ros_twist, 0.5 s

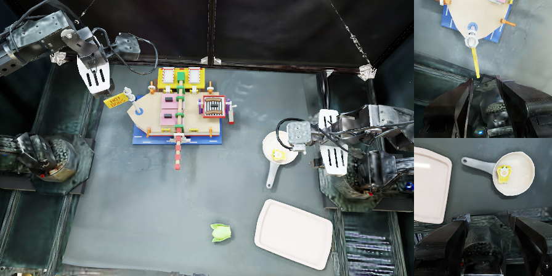R 13 -276 233, 1 16 -99, 100 0 1, 47. L 150 262 275, 1 -5 -100, -91 -40 1, 28. Camera -208 -18 899, 35 2 -94, 6 -100 0

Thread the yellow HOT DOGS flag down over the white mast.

right_twist: {linear: {x: 0.000, y: 0.000, z: 0.000}, angular: {x: 0.00, y: 0.00, z: 0.00}}
right_gripper: {position: 0.047}
left_twist: {linear: {x: -0.124, y: -0.004, z: -0.026}, angular: {x: -0.09, y: -0.04, z: -0.34}}
left_gripper: {position: 0.028}
